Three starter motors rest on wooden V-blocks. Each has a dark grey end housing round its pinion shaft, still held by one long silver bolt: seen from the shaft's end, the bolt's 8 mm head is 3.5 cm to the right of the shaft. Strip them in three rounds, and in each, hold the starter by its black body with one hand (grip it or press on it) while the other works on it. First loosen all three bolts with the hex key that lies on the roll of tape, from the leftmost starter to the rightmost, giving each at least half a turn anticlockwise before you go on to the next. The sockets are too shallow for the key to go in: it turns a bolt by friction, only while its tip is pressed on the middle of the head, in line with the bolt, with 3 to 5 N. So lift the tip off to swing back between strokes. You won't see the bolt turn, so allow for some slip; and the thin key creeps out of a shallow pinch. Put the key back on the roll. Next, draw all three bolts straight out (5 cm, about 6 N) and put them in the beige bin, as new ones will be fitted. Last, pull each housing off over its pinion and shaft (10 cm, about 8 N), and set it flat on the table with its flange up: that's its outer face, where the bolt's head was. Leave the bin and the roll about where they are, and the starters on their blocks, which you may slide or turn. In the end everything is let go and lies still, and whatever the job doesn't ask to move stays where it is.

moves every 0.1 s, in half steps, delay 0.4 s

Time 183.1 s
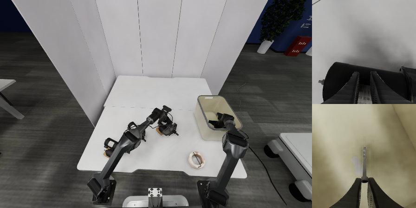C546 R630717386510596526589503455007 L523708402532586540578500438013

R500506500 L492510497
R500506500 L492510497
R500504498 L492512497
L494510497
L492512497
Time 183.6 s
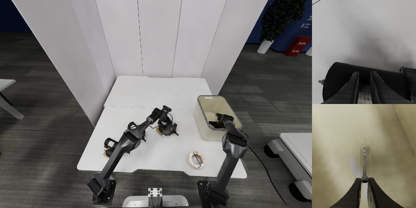C546 R630717386511596527590501457007 L523708402532586540578500438013

L492510497
L492510497
R500500500500500500514 L484482499496496504500
R500500500500500500511 L476454500496496504500
R498472502502504500508 L436436499493490507500
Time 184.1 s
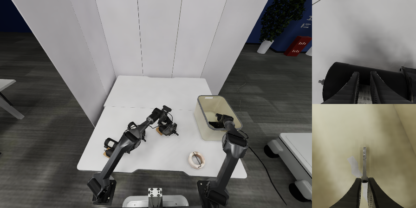C546 R630718385511596527591501458007 L523708402532586540578500438013

R496444504504506502500 L402422502492484505500
R489404509514512503500 L372412507498478500500
R483370513524518504500 L357398514506474496500
R465344515535528509500 L356390508513472493500
R449334512541534515500 L360390502519474490500
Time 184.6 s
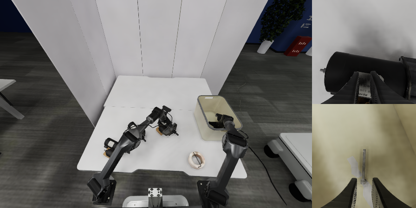C546 R630717385511596526591501458017 L516708397524592531579500439013

R424340502544536524500 L363398490521474490500
R407350494545536530500 L364406481523474490500
R384372484541532539500 L367412473525474490500
R370386479542530543500 L371416469525474490500
R353418468534520547500 L383424472527476492500
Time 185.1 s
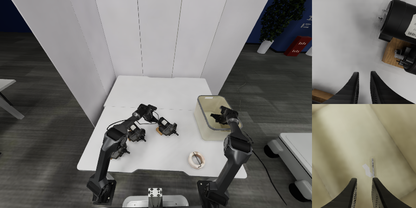C546 R624688388514588544583514445017 L485699391515595528589499454013

R344442463530514548500 L396430477529478491500
R342476455519502540500 L432458500527484492500
R341500453515494535500 L464482521526490494500
R347524451510480521500 L487478533526494494500
R351540450509470509500 L495466537524498494500
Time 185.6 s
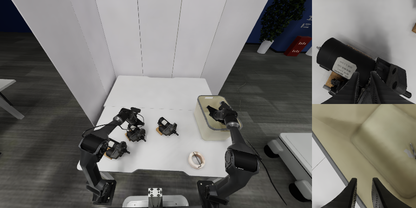C546 R597668383502577563565547440017 L459693377511594532595499469013

R362548454509456493500 L497456536522498494500
R370552457512446479500 L497454534522498496500
R387548463516440471500 L497454534522498496500
R397542469519438466500 L497454534522498496500
R409536474521438464500 L496458528518498496500
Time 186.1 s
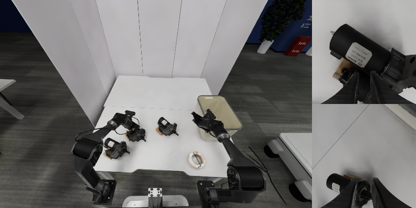C546 R565676372483574565568557453017 L455696376511593535596499472013

R412536477523438464500 L498466520512498499500
R414540479523440464500 L499478512508500499500
R414542479523440464500 L499490506
R412540479525442466500
R408538480529440465500
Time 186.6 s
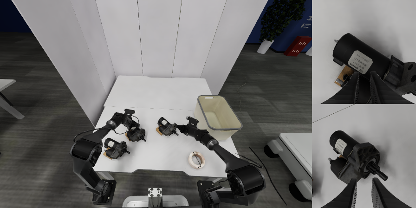C546 R543685365471572563591540496017 L455692379513590542596499473013

R396538481534440469500
R386538482536440471500
R368536483539448481500
R354534486539454491500
R361524500531478509500
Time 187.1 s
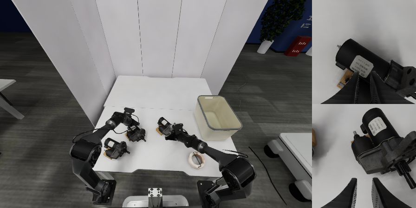C546 R524694360461570560590514542017 L455691380513589543596500473013

R371514515522498526500
R406514530512508527500
R435522540506510522500
R466516531501508514500
R486504519499506508500
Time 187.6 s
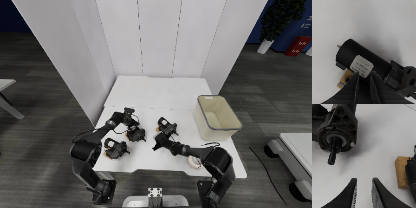C546 R496703356447558561573496568017 L455691380513589543596500473013

R495494512501504506500
R497492510
R497492508
R497494508
R499494506
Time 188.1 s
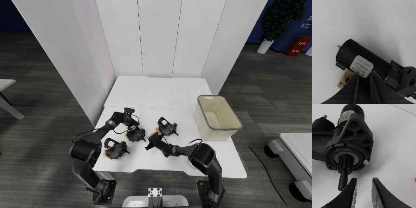C546 R488707360445553564576500566017 L455691380513589543596500473013

R500496504
hold
hold
hold
R498518522500504500500 L506518522502500500500
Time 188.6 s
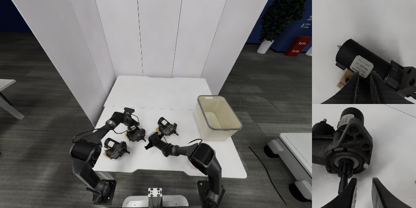C546 R488707361444552565576501565017 L455691380513589543596500473013

R498534542 L512534543504500498500
R492540547 L512552551
R489538539 L510560545
R490524523 L509544529
R491522515498500498500 L505540512500498500500
R493522511496500496500 L502536502498498500500
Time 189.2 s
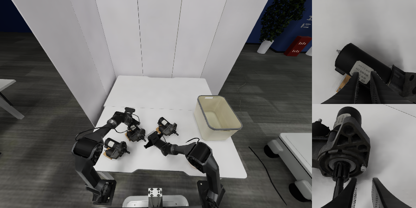C546 R487711366445552566577501563017 L456695385513589544596500473013

R495522508494500495500 L500538496
R495524508494500495500 L499542492
R495522510496500496500 L499540492
R495520512 L499534494
R499514508 L500524496
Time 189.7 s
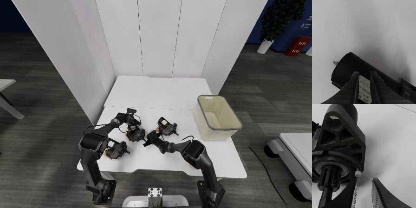C546 R484715369445552565577502563017 L456702388512589545596500473013

R497502506 L502522496
R494494502502498500500 L502524496
R490490499504498502500 L499528494
R488488497506498501500 L499530494
R490488499 L499524494
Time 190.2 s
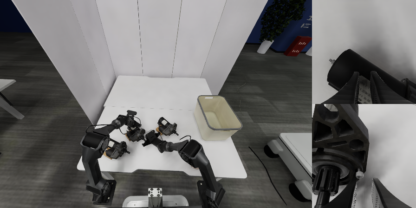C546 R483719370446554564577502563017 L456707388512589545596501473013

R492488501 L499524490
R494490501 L499524488494500501500
R498494500 L499524486492500501500
L499522486492500501500
L499522486492500501500
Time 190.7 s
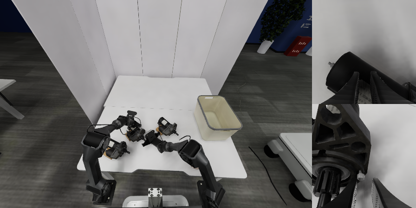C546 R482718371445553565577501564017 L456708389512588546596501473013

L499522486492500501500
L499520488494498501500
L499520488494498501500
L497518488494498501500
L497518486492500501500
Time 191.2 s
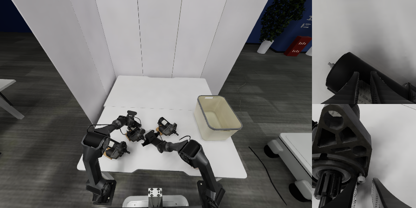C546 R482717371445552565577501564017 L456708389513588546596500473013

R500498500500500500483 L497518486492500501500
R500498500500500500483 L497518488492500501500
R502498502500500500493 L497518488492500503500
R502500502498500502493 L497518486494500502500
R502500502498500502493 L499518488494500502500
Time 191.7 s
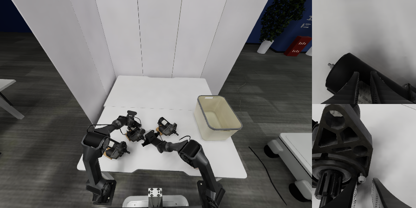C546 R481717370445552565577501564007 L457708390513587547596500473013

L497518486492500503500
L497518486492500503500
R515498485 L499518486492500503500
R527498468 L497518488494500502500
R534498457 L497518488494500502500
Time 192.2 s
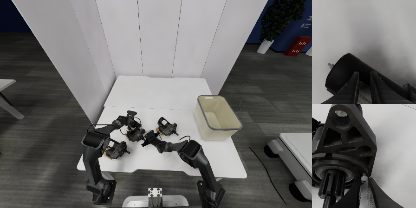C546 R481717370445552565576501565007 L457708390513587547596500473013

R534498457 L497518486492500503500
R529498459 L497518486492500503500
R525498464 L497518486492500503500
R516498471 L497518486492500503500
R510498475 L497518486492500503500
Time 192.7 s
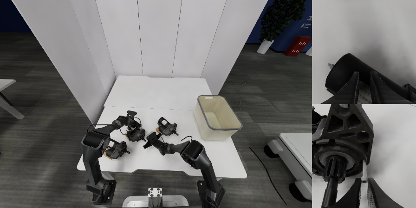C546 R486717365445553565577502564007 L457708390513587547596500473013

R508500477 L497518488494500502500
R508502477 L497516488494500502500
R508502477 L497518486492500503500
R506502479 L497518486492500503500
R497502488 L497518486492500503500
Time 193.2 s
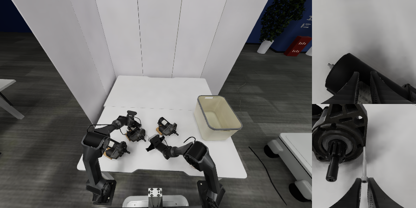C546 R491716360445552566578502563007 L457708390513587547596500473013

R490504497 L497518486492500503500
R490504497 L497518488492500503500
R490504497 L497518488494500502500
R494508497 L497516488494500502500
R494508495 L497516488494500502500
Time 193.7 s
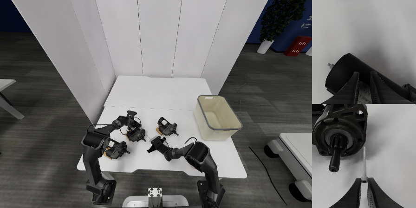C546 R492716358445552566578502563007 L457708390513587547596500473013

R494508497 L497518486492500503500
R494508495 L497518486492500503500
R496508496 L497518486492500503500
R498508496 L497518486492500503500
R500506498 L497518486492500503500
L497518488494500502500
L497516488494500502500
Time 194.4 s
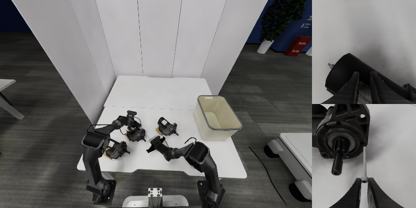C546 R491716358445551566577502564007 L457708390513587547596500473013

L497518486492500503500
L497518486492500503500
R519478510498508504493 L497518486492500503500
R540454519495518508493 L497518486492500503500
R574432542490534519493 L497518486492500503500
R606424563484550527493 L497518488494500502500
R625420578483556536493 L497516488494500502500
R629420579483556538493 L497516486492500503500
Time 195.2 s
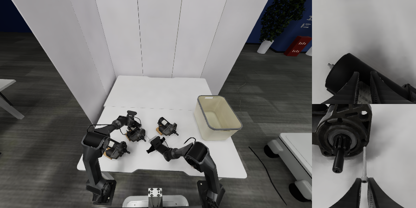C546 R492715358445551566578502563007 L457708390513587547596500473013

R627418578487550537493 L497518486492500503500
R623416574489546535493 L497518486492500503500
R623410574495542533493 L497516488494500502500
R623408572499538530493 L497518488494500502500
R628412565500534524493 L497518486492500503500
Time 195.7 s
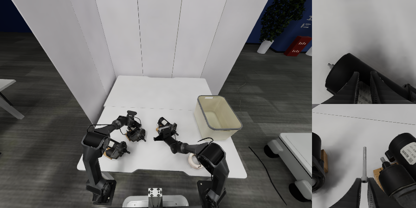C546 R513698373459546579591523533007 L457708390513587547596500473013

R632414561500530518493 L497518486492500503500
R637420555499528510493 L497518486492500503500
R641424548499528506493 L497518486492500503500
R648436540496528500493 L497518486492500503500
R653444531494528495493 L497518488492500503500
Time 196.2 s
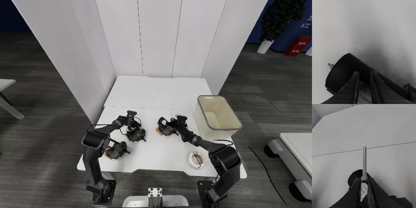C546 R538681389474540588591541508007 L457708390513587547596500473013

R658458521487528491493 L497518488494500502500
R664466512483528487493 L497516488494500502500
R667482500477528484493 L497516488494500502500
R668494492470526480493 L497518486492500503500
R665520480462524481493 L497518486492500503500
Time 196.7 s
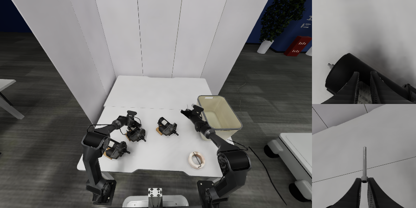C546 R568669399492542590591540489007 L457708390513587547596500473013

R662542472456522484493 L497518486492500503500
R653568463449518486493 L497518486492500503500
R645584458445516489493 L497518486492500503500
R625608453441510493493 L497518488492500503500
R608624453440506499493 L497518488494500502500
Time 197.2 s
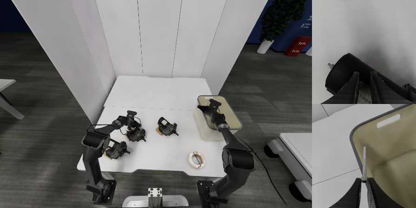C546 R602667399514557581591525467007 L457708390513587547596500473013

R579642455442500505493 L497516488494500502500
R559652457445498509493 L497516488494500502500
R531644463453496512493 L497518486492500503500
R515632469459496514493 L497518486492500503500
R504608476469496513493 L497518486492500503500
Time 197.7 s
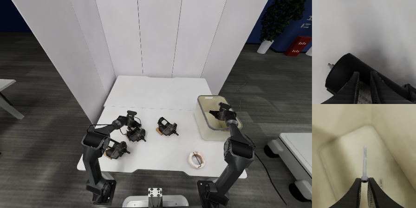C546 R627688392521582553589506455007 L457708390513587547596500473013

R498586480477498510493 L497518486492500503500
R499550484485500507493 L497518486492500503500
R501520488492502505493 L497518488494500502500
R501502492 L497518488494500502500
R501496492 L497518486492500503500
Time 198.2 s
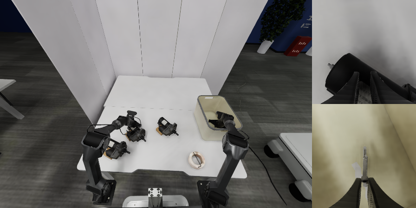C546 R630715387513595530591500459007 L457708390513587547596500473013

R501496492 L497518486492500503500
R501496492 L497518486492500503500
R501496494 L497518486492500503500
R501496494 L497518486492500503500
R502496498 L497518488492500503500
L497518488494500502500
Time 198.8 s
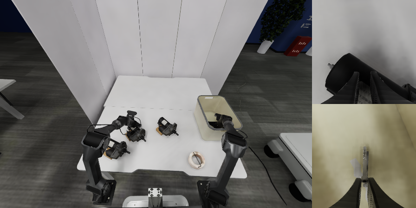C546 R629718386512596527591500459007 L457708390513587547596500473013

L497516488494500502500
L497516488492500503500
L497518486492500503500
L497518486492500503500
L497516488494500502500
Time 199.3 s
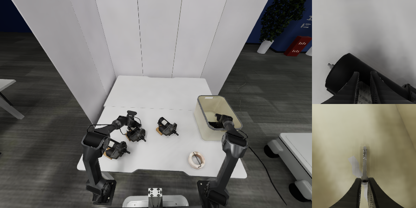C546 R630718386512596526591500458007 L457708390513587547596500473013

L497516488494500502500
L497518486492500503500
L497518486492500503500
R500500500500500500514 L490488481492498503500
R500500500500500500511 L484460475492498503500
R498474502502500502508 L460438451490492503500
R498448502504502502500 L436418435494488502500
R492412505512506503500 L416406427502482500500
R489390507518508504500 L407406422506478499500
R472372504527510506500 L404418410508476499500
R460360503531512507500 L405428402508474499500
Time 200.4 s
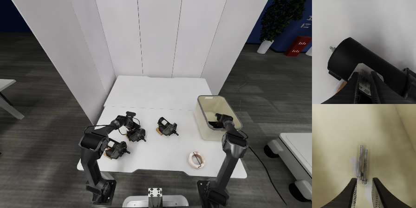C546 R630715386511596527591501458018 L452705381510592539597499476013

R438362497533508509500 L411436395510474501500
R417374493529502510500 L417442393510474501500
R389396487523490508500 L427454402512474503500
R370412485519484506500 L434464413514476503500
R354438478512476503500 L456490450512484503500
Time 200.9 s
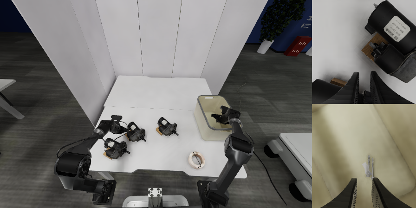C546 R626686387512589545588512453018 L433692360504592539600498493013

R345460475508470499500 L470514482512490503500
R341486471504464496500 L486508505510496503500
R343504469503460490500 L491490517514498503500
R347520469503456486500 L494478519512500503500
R351530468503454484500 L494478519512500503500
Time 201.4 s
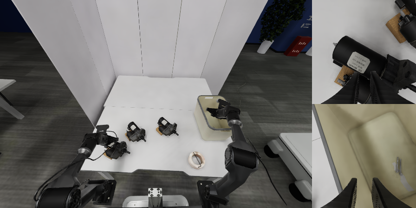C546 R603667385504582557591520464018 L421691343498591541600499508013

R353540468503452484500 L493478517510500503500
R353544468504452482500 L495478516510500503500
R355548466507452483500 L495480514510500503500
R354550464509452485500 L497482512508500501500
R354552462511452491500 L499486508506500501500
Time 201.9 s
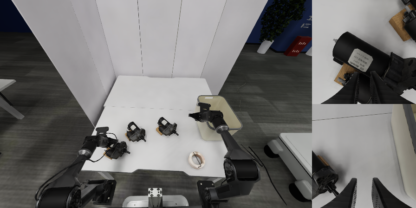C546 R567669376490582557599514497018 L421693342497591542600499509013

R354552460514452495500 L500490504
R354554456514454499500 L500496502
R352558454514454499500
R351562452514454501500
R351562450514454505500
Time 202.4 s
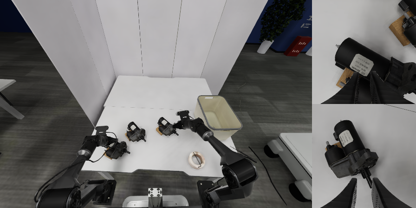C546 R537678368476580555595506532018 L420691344496589545600500508013

R351558446517456509500
R351556442517456511500
R350556438519456512500
R350554436517456517500
R352552434518456519500
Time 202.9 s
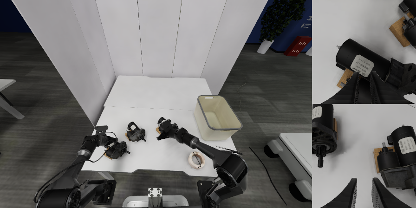C546 R507687358457573553580504560018 L420691344496589545600500509013

R354550432518456521500
R367546441516460521500
R377540450516464521500
R403540472511476515500
R425544488507486509500
